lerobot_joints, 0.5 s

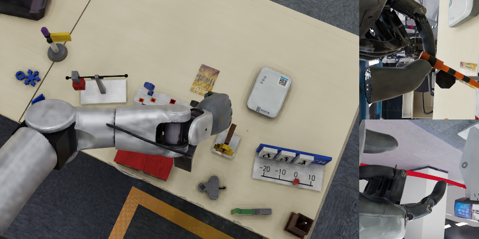R joints 24 -21 -3 -118 75 -2 9, 316 -347 164, 40 -8 -91, 90 24 37, 60, tips -69 126 35, -20 212 74, -19 121 31, -40 123 35, -59 115 34. L joints -59 9 -77 -75 -71 -54 -3, 457 105 121, 39 62 -68, -56 75 35, 8, tips 45 -121 79, 40 -140 115, 16 -111 61, -1 -116 67, -23 -112 66. Camera 140 -5 1228, 25 13 -96, 47 -88 0
{"right_j1.pos": 23.8, "right_j2.pos": -21.1, "right_j3.pos": -2.9, "right_j4.pos": -118.1, "right_j5.pos": 75.2, "right_j6.pos": -2.4, "right_j7.pos": 8.8, "right_grip.pos": 100, "right_thumb_x.pos": -68.8, "right_thumb_y.pos": 125.6, "right_thumb_z.pos": 34.6, "right_index_x.pos": -20.3, "right_index_y.pos": 212.2, "right_index_z.pos": 73.7, "right_middle_x.pos": -19.3, "right_middle_y.pos": 120.6, "right_middle_z.pos": 30.7, "right_ring_x.pos": -39.8, "right_ring_y.pos": 123.4, "right_ring_z.pos": 35.3, "right_little_x.pos": -58.9, "right_little_y.pos": 115.4, "right_little_z.pos": 34.4, "left_j1.pos": -59.0, "left_j2.pos": 8.8, "left_j3.pos": -76.5, "left_j4.pos": -74.8, "left_j5.pos": -71.4, "left_j6.pos": -54.4, "left_j7.pos": -3.4, "left_grip.pos": 9, "left_thumb_x.pos": 44.9, "left_thumb_y.pos": -121.3, "left_thumb_z.pos": 79.3, "left_index_x.pos": 39.7, "left_index_y.pos": -140.2, "left_index_z.pos": 115.5, "left_middle_x.pos": 16.2, "left_middle_y.pos": -110.9, "left_middle_z.pos": 60.9, "left_ring_x.pos": -1.3, "left_ring_y.pos": -115.7, "left_ring_z.pos": 67.3, "left_little_x.pos": -22.6, "left_little_y.pos": -112.4, "left_little_z.pos": 66.1}

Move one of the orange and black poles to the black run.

{"right_j1.pos": 23.8, "right_j2.pos": -21.1, "right_j3.pos": -2.9, "right_j4.pos": -118.1, "right_j5.pos": 75.2, "right_j6.pos": -2.4, "right_j7.pos": 8.8, "right_grip.pos": 100, "right_thumb_x.pos": -68.8, "right_thumb_y.pos": 125.6, "right_thumb_z.pos": 34.6, "right_index_x.pos": -20.3, "right_index_y.pos": 212.2, "right_index_z.pos": 73.7, "right_middle_x.pos": -19.3, "right_middle_y.pos": 120.6, "right_middle_z.pos": 30.7, "right_ring_x.pos": -39.8, "right_ring_y.pos": 123.4, "right_ring_z.pos": 35.2, "right_little_x.pos": -58.9, "right_little_y.pos": 115.4, "right_little_z.pos": 34.4, "left_j1.pos": -57.5, "left_j2.pos": 9.5, "left_j3.pos": -77.1, "left_j4.pos": -73.2, "left_j5.pos": -72.0, "left_j6.pos": -51.6, "left_j7.pos": -3.0, "left_grip.pos": 0, "left_thumb_x.pos": 44.9, "left_thumb_y.pos": -121.3, "left_thumb_z.pos": 79.5, "left_index_x.pos": 39.7, "left_index_y.pos": -140.2, "left_index_z.pos": 115.4, "left_middle_x.pos": 16.2, "left_middle_y.pos": -110.9, "left_middle_z.pos": 60.9, "left_ring_x.pos": -1.3, "left_ring_y.pos": -115.7, "left_ring_z.pos": 67.3, "left_little_x.pos": -22.6, "left_little_y.pos": -112.4, "left_little_z.pos": 66.1}
